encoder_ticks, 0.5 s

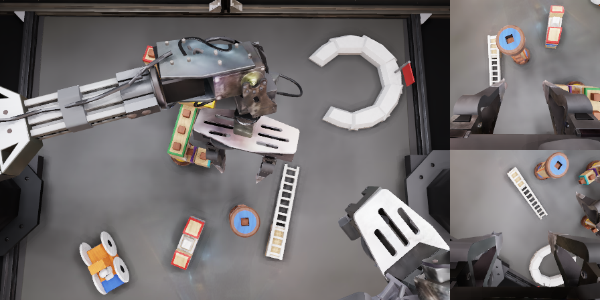R joints 15 -12 6 -6 89 -25, -45 -172 284, 5 16 -99, 77 63 13, 55. L joints 17 35 -30 -23 91 -60, 49 -27 156, -41 -1 -91, 24 96 -12, 53. Camera 3 0 712, 14 0 -99, 0 -100 0
2215,1908,2119,1979,3063,1769,55,2241,2451,1704,1782,3085,1369,53

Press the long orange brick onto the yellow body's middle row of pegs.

2215,1918,2121,1980,3063,1771,56,2209,2456,1802,1717,2990,1189,54
